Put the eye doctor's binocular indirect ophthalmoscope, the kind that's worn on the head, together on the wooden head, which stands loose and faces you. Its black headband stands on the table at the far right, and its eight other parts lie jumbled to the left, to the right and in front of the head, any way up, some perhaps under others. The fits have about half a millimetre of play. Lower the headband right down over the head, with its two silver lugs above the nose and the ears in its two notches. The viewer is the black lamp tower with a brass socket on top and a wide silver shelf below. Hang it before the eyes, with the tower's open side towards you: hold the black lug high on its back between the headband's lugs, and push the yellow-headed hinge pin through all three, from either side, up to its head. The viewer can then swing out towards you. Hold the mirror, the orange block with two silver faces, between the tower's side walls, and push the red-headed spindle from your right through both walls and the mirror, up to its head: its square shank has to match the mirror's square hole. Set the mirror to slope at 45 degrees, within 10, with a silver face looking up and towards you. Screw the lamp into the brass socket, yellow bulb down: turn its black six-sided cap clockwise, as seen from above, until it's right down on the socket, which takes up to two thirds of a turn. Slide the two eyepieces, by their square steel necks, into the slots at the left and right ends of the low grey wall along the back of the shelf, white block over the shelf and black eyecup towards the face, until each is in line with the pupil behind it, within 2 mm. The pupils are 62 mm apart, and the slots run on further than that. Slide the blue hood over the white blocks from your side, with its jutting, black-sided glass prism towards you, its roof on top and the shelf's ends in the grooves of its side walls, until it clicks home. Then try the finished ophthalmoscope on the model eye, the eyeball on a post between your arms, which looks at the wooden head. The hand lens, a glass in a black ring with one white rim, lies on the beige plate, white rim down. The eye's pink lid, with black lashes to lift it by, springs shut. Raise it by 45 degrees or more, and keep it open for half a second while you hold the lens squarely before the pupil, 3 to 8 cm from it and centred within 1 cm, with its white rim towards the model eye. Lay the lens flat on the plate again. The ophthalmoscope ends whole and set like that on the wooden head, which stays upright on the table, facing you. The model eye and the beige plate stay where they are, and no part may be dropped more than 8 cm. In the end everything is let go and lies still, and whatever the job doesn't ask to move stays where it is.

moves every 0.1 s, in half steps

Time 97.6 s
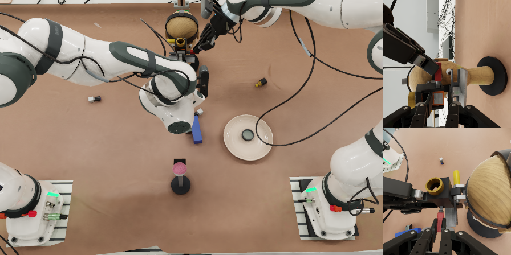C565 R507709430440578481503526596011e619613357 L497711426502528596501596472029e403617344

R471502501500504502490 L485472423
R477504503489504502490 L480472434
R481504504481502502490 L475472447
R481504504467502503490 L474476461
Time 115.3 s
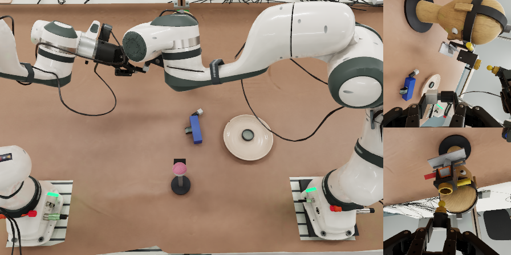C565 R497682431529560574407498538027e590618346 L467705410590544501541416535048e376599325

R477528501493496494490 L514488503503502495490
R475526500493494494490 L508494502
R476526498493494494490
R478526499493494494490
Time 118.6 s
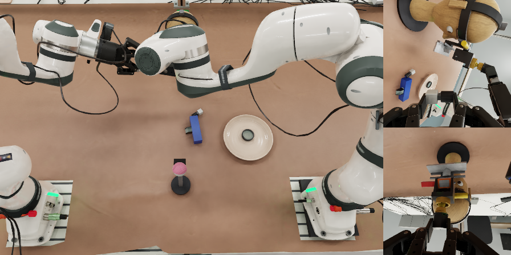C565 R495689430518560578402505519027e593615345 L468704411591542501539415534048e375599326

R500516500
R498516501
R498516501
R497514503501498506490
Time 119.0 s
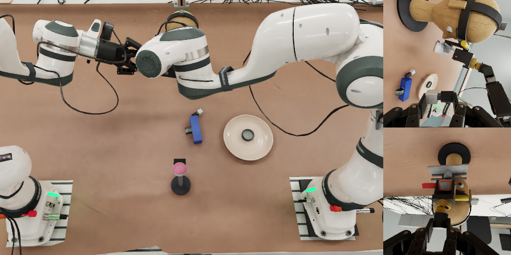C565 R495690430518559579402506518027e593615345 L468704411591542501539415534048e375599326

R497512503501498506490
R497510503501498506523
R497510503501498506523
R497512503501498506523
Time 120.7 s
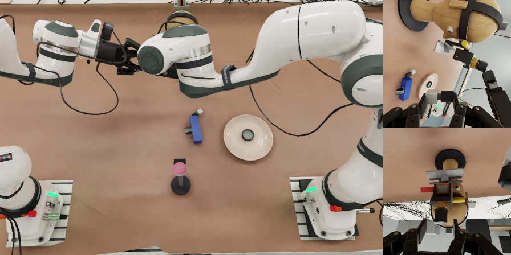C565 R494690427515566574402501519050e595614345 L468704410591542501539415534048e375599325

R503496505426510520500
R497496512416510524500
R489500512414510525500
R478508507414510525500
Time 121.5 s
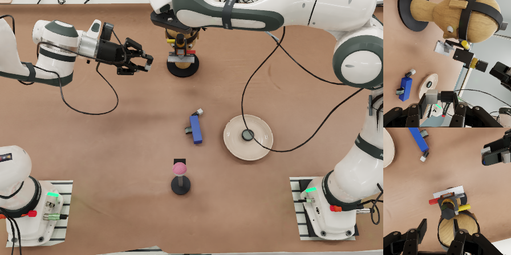C565 R498687432505599516406499533050e597622359 L468704410591542501539415534048e375599325

R467540484458498511500
R468538478469496509500
R471532473478496507500
R476520472483494504500
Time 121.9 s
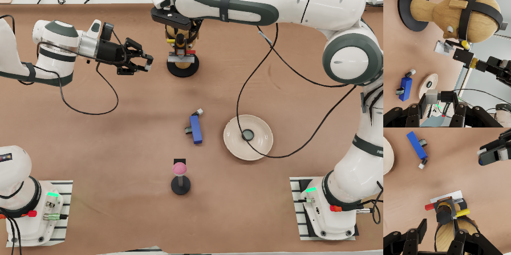C565 R497692433502600507406500534050e596628363 L468704410591542501539415534048e375599325

R480510473485494505500
R479508475485496505500
R481508477485496505500
R483508477485496505500
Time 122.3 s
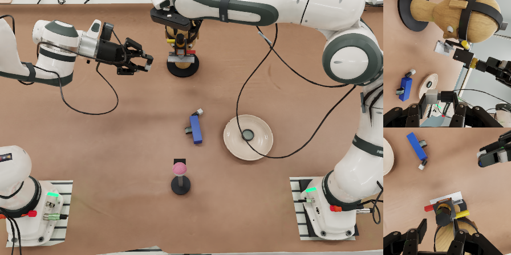C565 R496692432502600506406500534050e595628363 L468704411591542501539415534048e375599325

R483508477485496503500
R485508484489496502500
R488506491491496502500
R491504496
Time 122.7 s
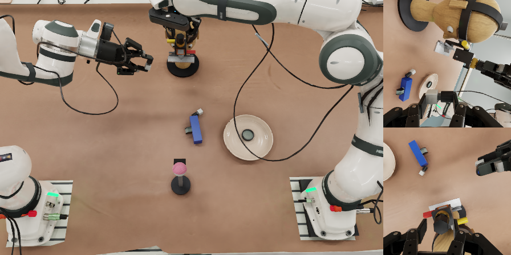C565 R494693429500600500405500532050e594630364 L468704411591542501539415534048e375599325

hold
hold
R503498503
R504498501
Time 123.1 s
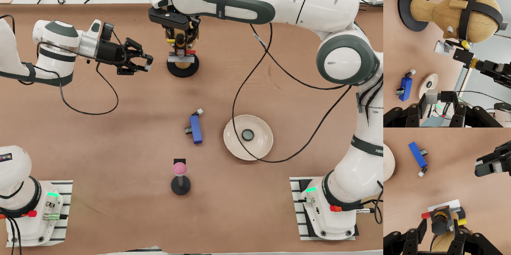C565 R494693429500600499405500532050e593631364 L468704411591542501539415534048e375599325

R504498501
R504498499
R504498499
R504498499
R504498499
R504498499
R504500499502496499500
R506502499502490500500
R506502499502488500500
R506504501502488500500
R506504501502492500460
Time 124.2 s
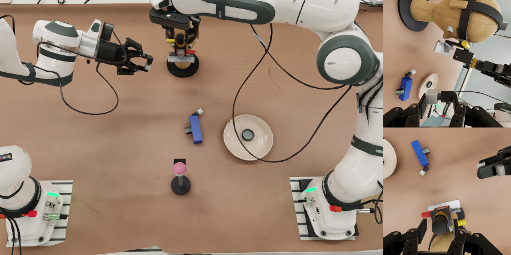C565 R494693429500600499404500527049e593631364 L468704411591542501539415534048e375599325

R506506501502496500460
R506506501502498500460
R506504501502498500469
R505504503502498500475
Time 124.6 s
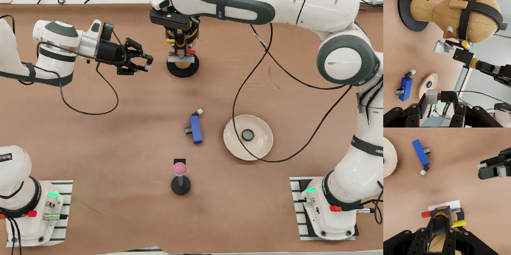C565 R494693429500600500403500525025e594630364 L468704411591542501539415534048e375599325

R505504503502500500475
R503504503502500500475
R503504503
R503504503
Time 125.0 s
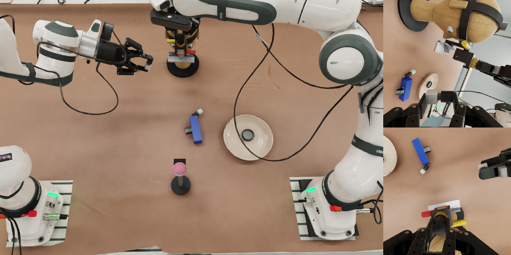C565 R494693429500600501403500525025e594629364 L468704411591542501539415534048e375599325

R503504503
R501504502
R501504502500508500490
R501504502500516500490
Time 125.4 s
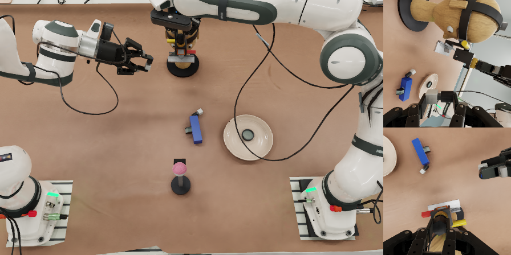C565 R494693429499600501403499526025e595629364 L468704411591542501539415534048e375599325

R501506502500530500490
R501506502500542500490
R501506502500548500490
R501506502500550498490
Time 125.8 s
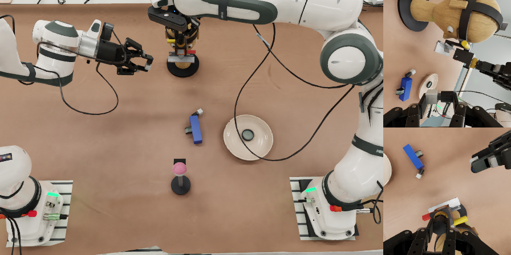C565 R494693429499600500410499543025e595629364 L468704411591542501539415534048e375599325

R504506501500550498490
R502506500500550498490
R502508500501552496490
R502508500501552496490
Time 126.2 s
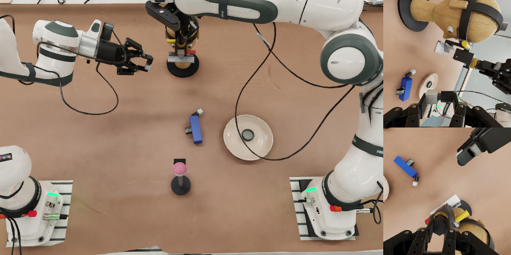C565 R494693429498600499423499564025e595629363 L468704410591542501540415534048e375599325

R501508502501552496490
R501506502501550496490
R502506500501548496490
R502506500501546494490
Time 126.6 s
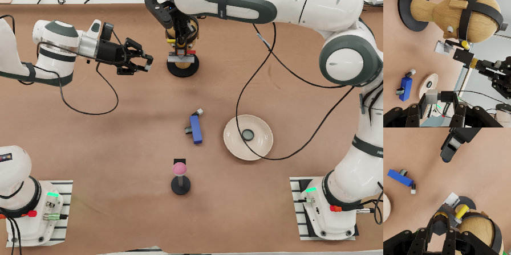C565 R494693430498600499441499581025e595628363 L468704410591542501540415534048e375599325

R502506500501538494490
R502506500501530494490
R502506500501522496490
R502506500501516496490
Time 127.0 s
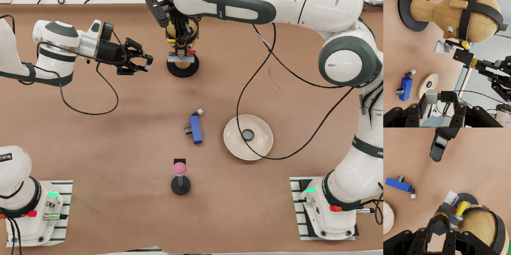C565 R494694430498600500453499588025e594628362 L468704410591542501540415534048e375599325

R500506500501512496490
R500506500501508496490
R500506500501506496490
R500506500501504496490
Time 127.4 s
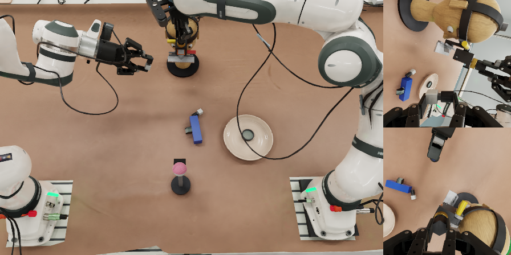C565 R494694430498600500455499589025e594628362 L468704410591542501540415534048e375599325

R500506500
R500506500
R500506500
R500506500
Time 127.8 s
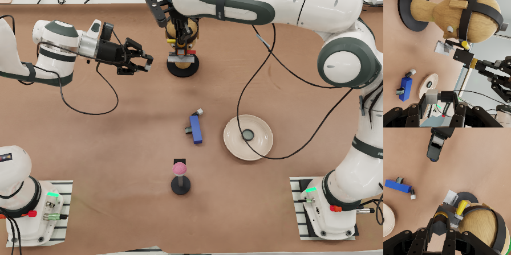C565 R494694430499600500456499590025e594628362 L468704410591542501540415534048e375599325

R500506500
R500506500
R500506500
R500506500
R500506500
R500506500500510498490
R500506500500518498490
R500504500499532498490
R502504500499540498490
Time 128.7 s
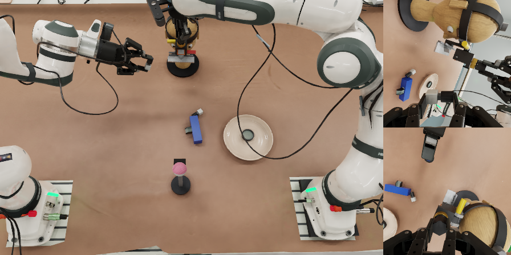C565 R494694430499600501465499594025e593628362 L468704410591542501540415534048e375599325

R502504500499546498490
R502502500499548498490
R502502500499550498490
R500502500499550498490
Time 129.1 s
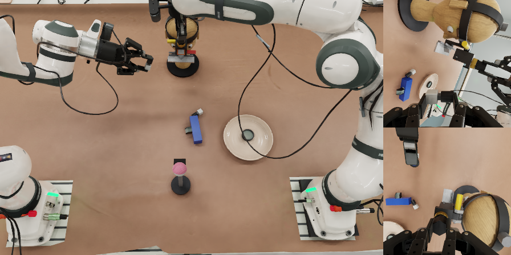C565 R494694430499600500490500599025e593627361 L468704410591542501540415534048e375599325

R500502500500550498490
R500500500500550498490
R500500498500550498490
R500500498499550498490
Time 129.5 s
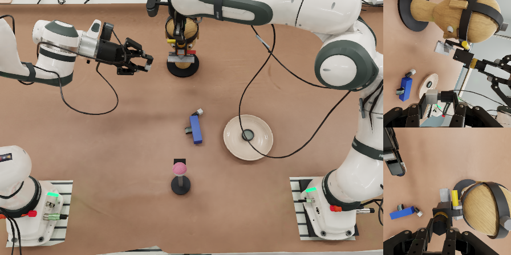C565 R494694430499600500516500599025e592627360 L468704410591542501540415534048e375599325

R500500498499550498490
R500500498500548498490
R500500498500546498490
R500500498500544498490
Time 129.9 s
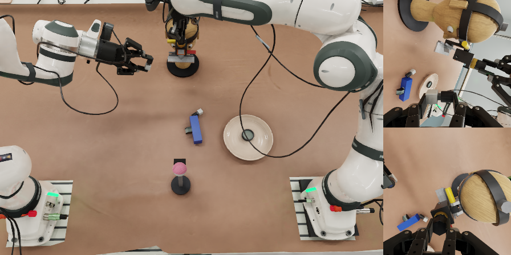C565 R494694431499600500541500591025e592627360 L468704410591542501540415534048e375599325

R500500498500536498490
R500500498500530498490
R501500496500520498490
R499500496500514498490
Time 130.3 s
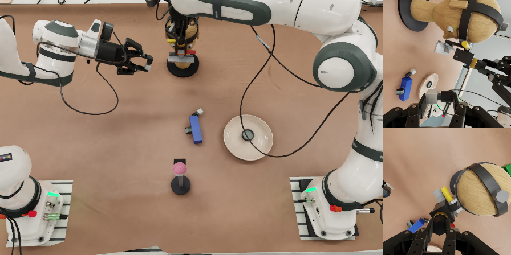C565 R495694431499600500554500584025e592627359 L468704410591542501540415534048e375599325

R499502496500508498490
R499502496
R499502496
R499502496
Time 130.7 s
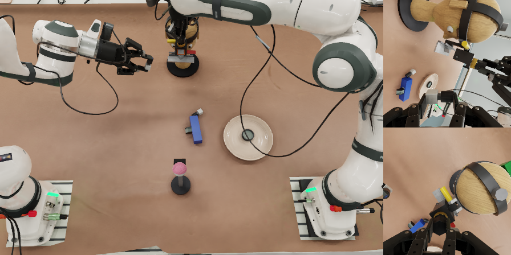C565 R495694431499600501556500583025e592627359 L468704410591542501540415534048e375599325

R499500496
hold
hold
hold
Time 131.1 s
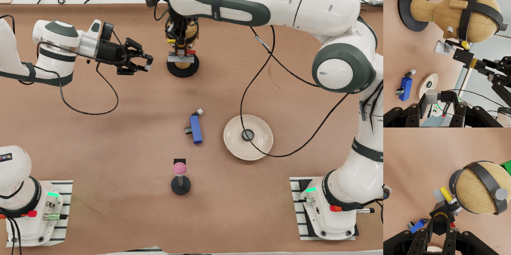C565 R495694431500600501556499583025e591627359 L468704411591542501540415534048e375599325

hold
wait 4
R501500496498500500515
R501500496498500500515
R501500496498500500515
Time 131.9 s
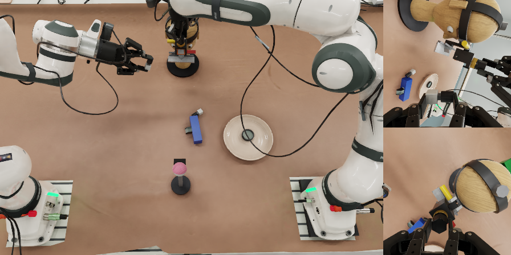C565 R496695430501600500556499583037e591627359 L468704411591542501540415534048e375599325

R496498499500500502507
R487494501
R485492501
R487492503
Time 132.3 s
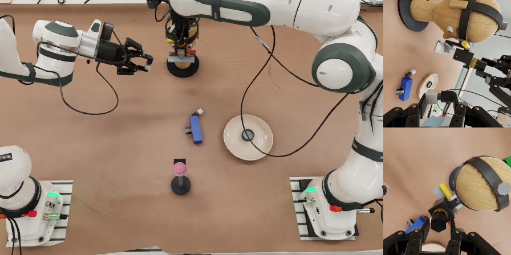C565 R496695430502600500556499583040e591627359 L468704411591542501540415534048e375599325

R487492503
R489492502
R492494500
R496494501
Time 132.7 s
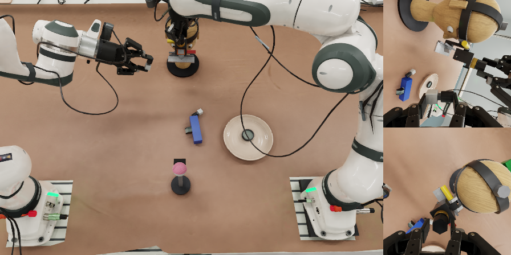C565 R495694430500600500556500583040e591627359 L468704411591542501540415534048e375599325

R498480501
R500464502
R502442499498504500500
R508424494496506499500
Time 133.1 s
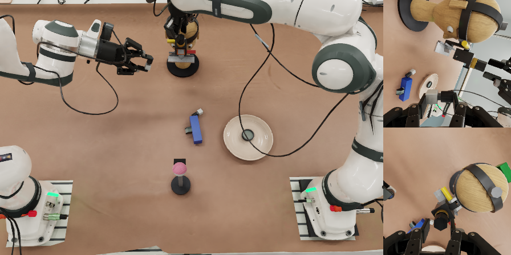C565 R494689431499600501557500582040e591626359 L468704411591542501540415534048e375599325

R516436483490524506500
R522454474485540513500
R539480466476558515500
R552500461472568516500
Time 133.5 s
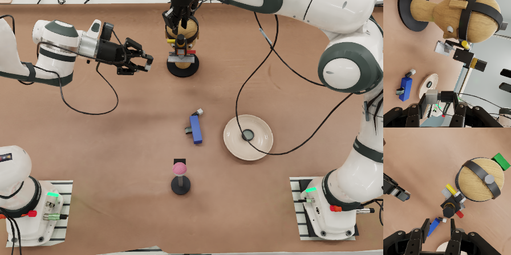C565 R494680427489599493572513568040e595623357 L468704411591542501540415534048e375599325

R561520457470574516500
R567536452466576515500
R568554444465574510500
R569568442461574507500
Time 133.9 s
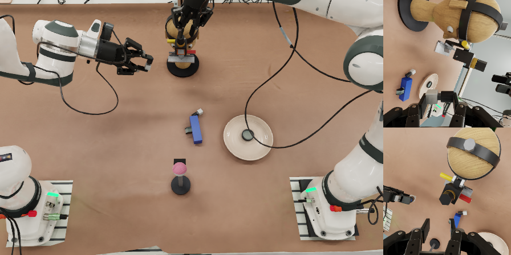C565 R500683422474595480589531532040e605614353 L468704411591542501540415534048e375599325

R567586442460574505500
R567596442456574504500
R566612444454572504500
R566624446451570501500
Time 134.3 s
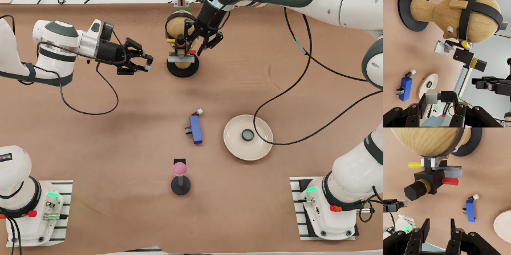C565 R506697415460586469592538488040e612609349 L468704411591542501540415534048e375599325

R566640447449568498500
R561650449445566498500
R558660452443562497500
R554668455444558495500
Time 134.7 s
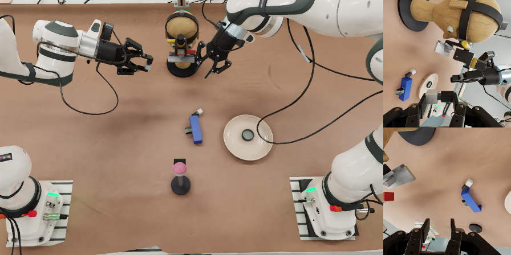C565 R515718407448576461580529448040e615610351 L468704411591542501540415534048e375599325

R544670461446550496500
R535668465448544496500
R523644472455536498500
R517620481462528497500
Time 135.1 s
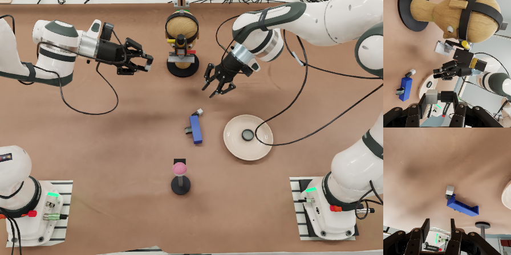C565 R521742401440566456566511426040e616617361 L468704411591542501540415534048e375599325

R509588488471522500500
R506562493480516499500
R500538498486510499500
R498524500492508500500
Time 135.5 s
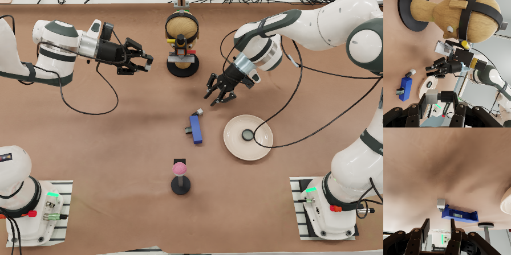C565 R523752399437562453560502420040e617622367 L468704411591542501540415534048e375599325

R495514503496504501500
R495508503
R497508503
R497506503
R497506503
R497506503
R497506503
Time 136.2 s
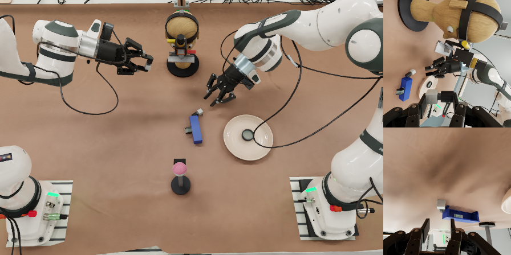C565 R522752399436561454559501419040e617623368 L468704411591542501540415534048e375599325

R497506503
R498506501
hold
hold
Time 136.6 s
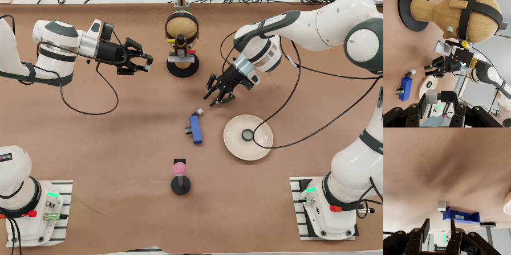C565 R522753399436561453559500419040e617624369 L468704411591542501540415534048e375599325

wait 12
R497512495
R494524492498502500500
R488538489
R483552484
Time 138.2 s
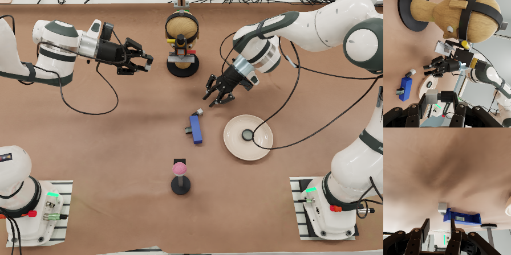C565 R521755399436561454559501419040e616625370 L468704411591542501540415534048e375599325

R478552480
R474548480
R473536483
R472528489
